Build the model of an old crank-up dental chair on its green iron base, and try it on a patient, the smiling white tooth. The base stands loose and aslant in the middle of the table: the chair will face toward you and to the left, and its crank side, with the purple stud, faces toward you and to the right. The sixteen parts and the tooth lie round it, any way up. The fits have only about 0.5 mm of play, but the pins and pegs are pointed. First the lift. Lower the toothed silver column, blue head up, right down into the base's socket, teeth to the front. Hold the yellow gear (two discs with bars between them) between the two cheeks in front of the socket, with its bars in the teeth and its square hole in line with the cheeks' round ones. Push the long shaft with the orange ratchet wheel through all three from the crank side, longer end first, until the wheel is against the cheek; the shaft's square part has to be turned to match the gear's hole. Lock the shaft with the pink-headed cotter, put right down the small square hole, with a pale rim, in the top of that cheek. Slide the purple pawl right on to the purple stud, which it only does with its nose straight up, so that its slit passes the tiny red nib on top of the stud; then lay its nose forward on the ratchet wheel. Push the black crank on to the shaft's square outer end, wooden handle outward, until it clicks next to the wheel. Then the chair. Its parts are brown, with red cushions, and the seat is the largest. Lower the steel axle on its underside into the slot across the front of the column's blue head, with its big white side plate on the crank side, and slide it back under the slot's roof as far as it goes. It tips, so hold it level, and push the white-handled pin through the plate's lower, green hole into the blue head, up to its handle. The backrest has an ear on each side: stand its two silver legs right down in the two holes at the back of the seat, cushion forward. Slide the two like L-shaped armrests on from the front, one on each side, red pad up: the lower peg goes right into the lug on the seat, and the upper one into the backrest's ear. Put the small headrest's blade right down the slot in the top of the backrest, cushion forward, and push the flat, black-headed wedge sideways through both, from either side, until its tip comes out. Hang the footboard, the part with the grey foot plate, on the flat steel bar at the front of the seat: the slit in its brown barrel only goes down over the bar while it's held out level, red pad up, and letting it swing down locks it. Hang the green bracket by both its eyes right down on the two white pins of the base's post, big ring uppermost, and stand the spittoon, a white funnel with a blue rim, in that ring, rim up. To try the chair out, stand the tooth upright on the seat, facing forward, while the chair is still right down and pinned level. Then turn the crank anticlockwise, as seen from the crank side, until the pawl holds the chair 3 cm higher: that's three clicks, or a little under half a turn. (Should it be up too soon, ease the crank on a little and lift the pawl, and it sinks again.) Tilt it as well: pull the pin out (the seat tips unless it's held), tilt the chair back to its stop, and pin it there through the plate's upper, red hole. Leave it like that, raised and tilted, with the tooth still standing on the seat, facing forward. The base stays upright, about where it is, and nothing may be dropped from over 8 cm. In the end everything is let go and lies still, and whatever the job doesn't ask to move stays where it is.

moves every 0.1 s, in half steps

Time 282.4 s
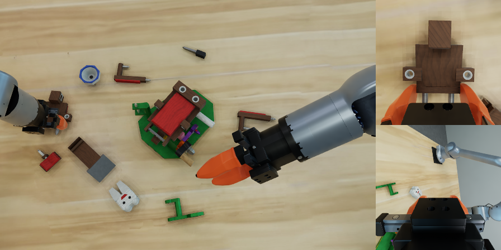C573 R504627267418548468554584489039 L419687304502599510400502505054

L501474504
L506478501503508492490
L513474496506516487490
L511474495505514489490
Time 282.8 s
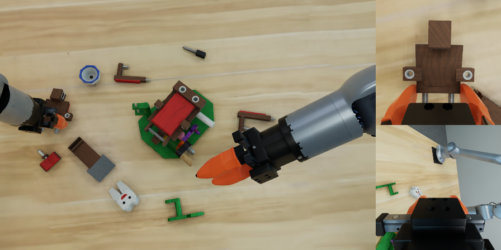C573 R504627267418548468554584489039 L421683304509599512401507513054

L513476494505516489490
L517478492508518487490
L517478492508518487490
L509484495505510493490
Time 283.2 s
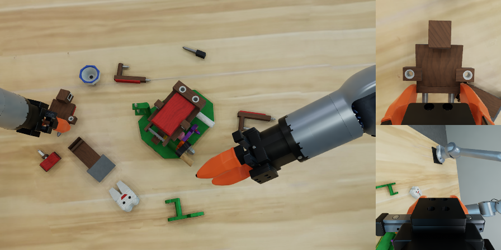C573 R504627267418548468554584489039 L425680302519597514405515526054

L508486497507508493490
L517482492509514489490
L517478490509516489490
L513482494507512493490
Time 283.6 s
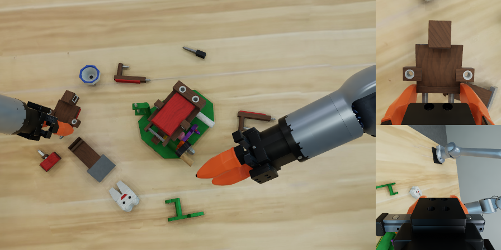C573 R504627267418548468554584489039 L428677300527595516409520536054

L513484494509512493490
L519482492509514491490
L519480490509514491490
L517482492509514493490
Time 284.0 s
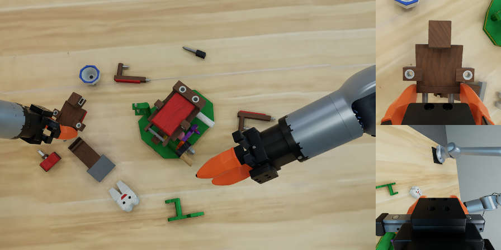C573 R504627267418548468554584489039 L432675298534592519415523547054

L517482490511514495490
L519480490511514493490
L522480489511516493490
L519482490511514495490
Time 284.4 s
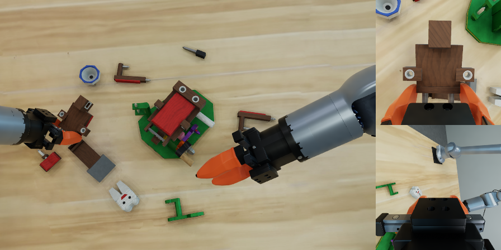C573 R504627267418548468554584489039 L436672296540589521421522558054

L522482489509514495490
L524482489509516495490
L523482491511516495490
L521480491511516495490
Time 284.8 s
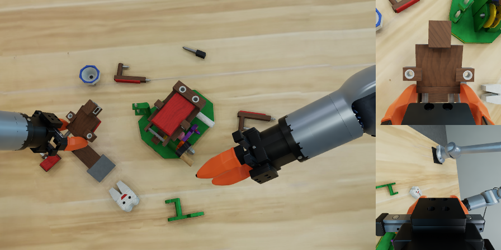C573 R504627267418548468554584489039 L441669294546586521429521568054

L513486494506510497490
L513488494506508497490
L519484490508514497490
L522482489510516497490
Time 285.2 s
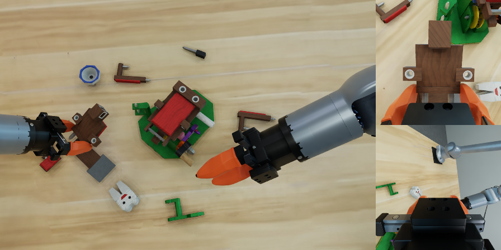C573 R504627267418548468554584489039 L445667292549584521436518575054

L524482489510516497490
L515486494506510497490
L515486494506510497490
L519484490508514499490
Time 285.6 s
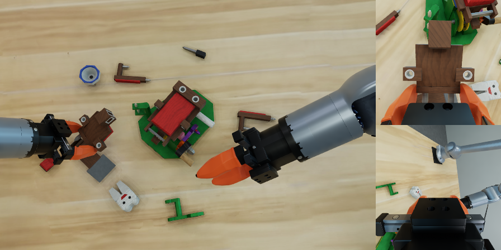C573 R504627267418548468554584489039 L449665290553582521444515581054

L522482489508516499490
L524482489510516497490
L515486496508510497490
L515486492506510499490
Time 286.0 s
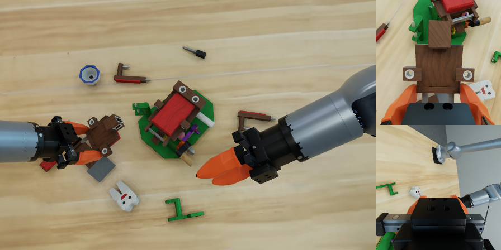C573 R504627267418548468554584489039 L453663288555581520452512587054

L519484490506514499490
L524480489508518497490
L523482491508516497490
L517486494506510499490
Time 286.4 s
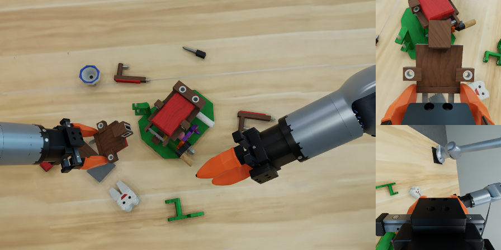C573 R504627267418548468554584489039 L457661286558579517462508592054

L517484494506512499490
L521482491506516499490
L523482491506516497490
L523484491508516497490
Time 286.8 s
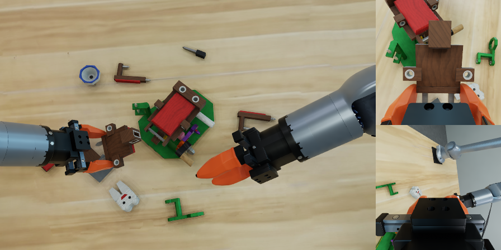C573 R504627267418548468554584489039 L461658284561578514473504596054

L517488492506510499490
L517486492504512499490
L521482491506516499490
L525484491506516497490
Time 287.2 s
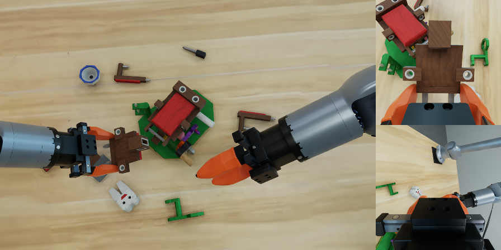C573 R504627267418548468554584489039 L466656282563577510483501599054

L526484489504516497490
L517488492502512498490
L517488494504512499490
L521486491504516497490
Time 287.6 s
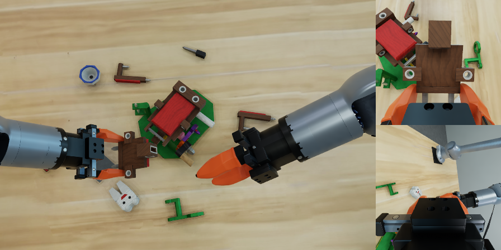C573 R504627267418548468554584489039 L470654280565576505494499600054

L526484489504516497490
L523486491504516499490
L519488492502512498490
L519488494502512496490
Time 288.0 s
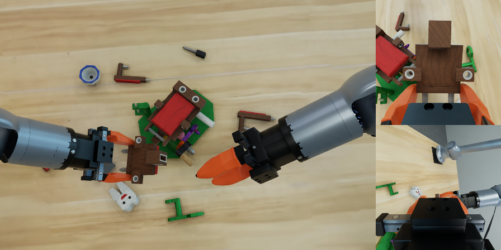C573 R504627267418548468554584489039 L474652278566575500504497600054

L521486491503516494490
L523486491502518496490
L525486491502518496490
L519488494502510496490
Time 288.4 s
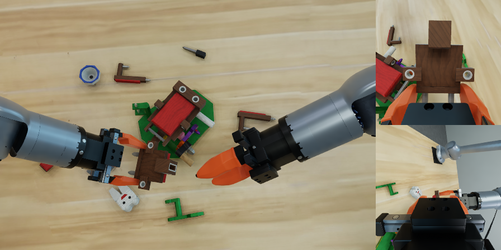C573 R504627267418548468554584489039 L479649276568573493516495599054

L515490494502510496490
L519488492503514494490
L519488494503514494490
L517490494503512494490
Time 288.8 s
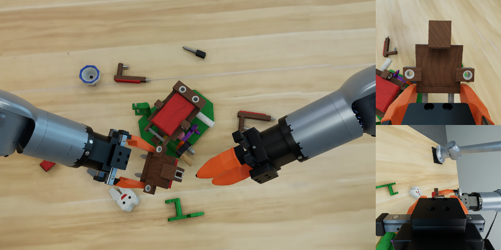C573 R504627267418548468554584489039 L483648274569571488525492597054

L517490494503512494490
L511492495501508496490
L510492499500506498490
L512492498502508496490
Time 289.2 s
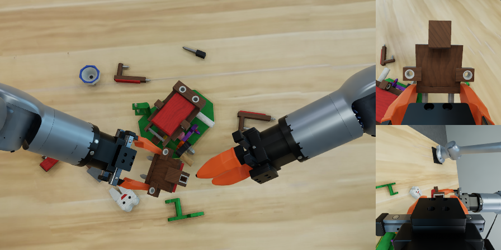C573 R504627267418548468554584489039 L485647273570569483531491595054

L512492498503508494490
L510492497502508496490
L508492497502508496490
L510492497502506496490
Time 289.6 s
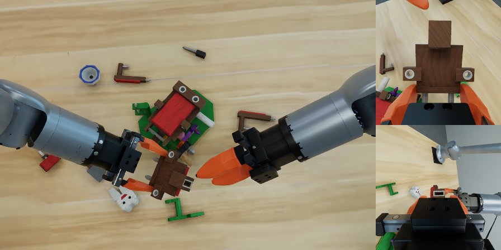C573 R504627267418548468554584489039 L488646272571568480536489593054

L508494499501504496490
L508494499501506496490
L508494499502506498490
L508494499
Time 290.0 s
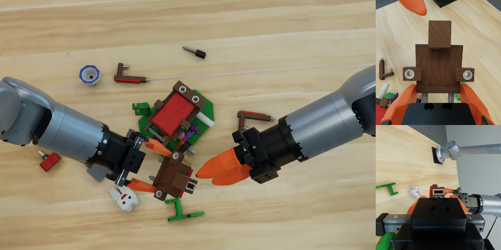C573 R504627267418548468554584489039 L489645271571567478539488591054

L508494499502504498490
L508494499502504496490
L510494499502504496490
L508496499
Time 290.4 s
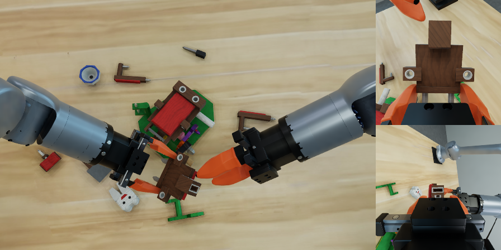C573 R504627267418548468554584489039 L491645271572566477542486590054

L508494499502504498490
L504494501
L502496500
hold
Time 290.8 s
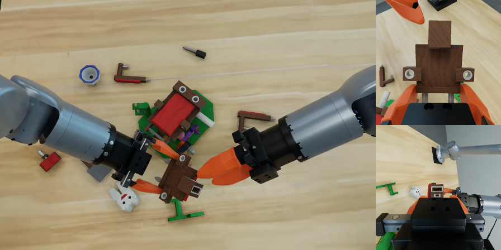C573 R504627267418548468554584489039 L492645271572566476543485589054

L500496502
L500496502
L500496502
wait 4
R496504498
R491508493502502500500
R491508491
R493506489504500501500
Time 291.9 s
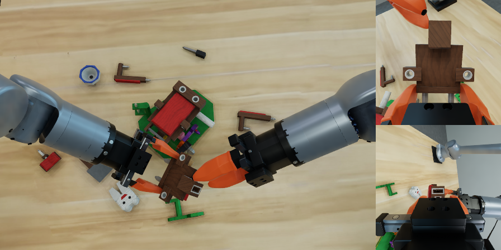C573 R503628266418548470553584490039 L492644271572566476543485589054

R495506495
R495504493
R493504495
R493506495
